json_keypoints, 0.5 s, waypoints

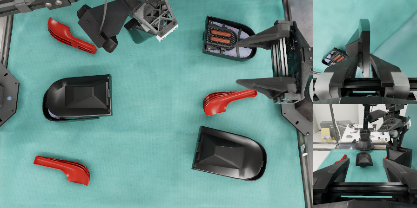R 4 -176 306, 1 100 -1, 100 0 2, 66. L 135 8 254, 26 -1 -97, 74 64 19, 21. Camera -192 -10 791, 23 -1 -97, 1 -100 1
{"right": {"points": [3.2, -295.6, 307.0, -39.2, -175.4, 305.4, 46.8, -175.8, 306.7]}, "left": {"points": [103.9, 8.8, 370.1, 150.4, 20.8, 258.3, 120.0, -5.5, 250.3]}}

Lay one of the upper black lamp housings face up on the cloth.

{"right": {"points": [3.2, -295.6, 307.1, -39.2, -175.4, 305.7, 46.8, -175.8, 307.0]}, "left": {"points": [41.5, -42.4, 282.3, 135.0, -22.4, 209.2, 122.2, -26.7, 194.4]}}
